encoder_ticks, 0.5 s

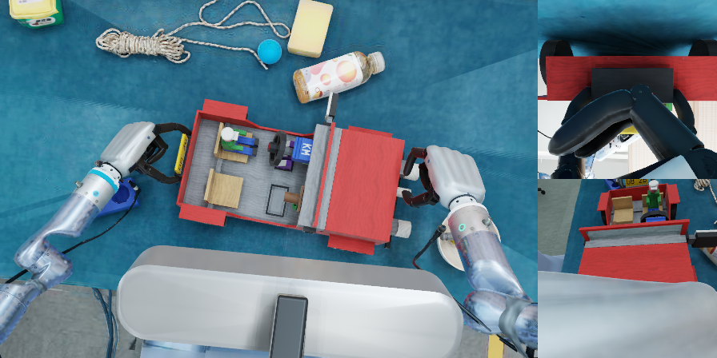R joints 74 -47 -9 -122 -14 46 -6, 399 -204 189, -8 76 -65, 99 -2 -15, 27, tips -31 99 110, -51 119 133, -53 87 95, -55 85 65, -70 83 53. L joints -9 -102 -59 -72 -15 -13 103, 419 196 75, -7 -94 -34, 100 -8 0, 80, tips 28 86 133, 44 150 141, 38 76 82, 48 74 63, 62 70 51. Camera 222 6 1112, 17 2 -99, 12 -99 0
2890,1508,1942,659,1886,2571,1975,27,-31,99,110,-51,119,133,-53,87,95,-55,85,65,-70,83,53,1944,883,1380,1234,1882,1897,3216,80,28,86,133,44,150,141,38,76,82,48,74,63,62,70,51

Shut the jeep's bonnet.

2689,1401,1971,703,1672,2707,2051,35,-31,99,111,-51,120,134,-53,87,95,-55,85,65,-70,83,53,1944,883,1380,1234,1882,1897,3216,35,28,85,133,44,150,141,38,76,82,48,74,63,62,70,51
